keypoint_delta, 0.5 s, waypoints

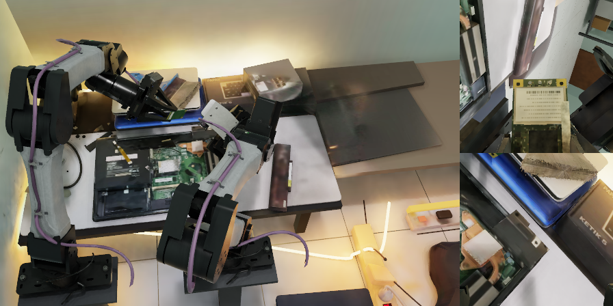R -17 802 650, -44 55 71, 59 -41 69, 69. L -143 787 688, 88 43 -20, 47 -86 18, 29. Camera 952, 0 81 59, 100 0 0

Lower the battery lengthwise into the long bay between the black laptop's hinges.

R519487495527538470568579458 L494506495469559488493507517
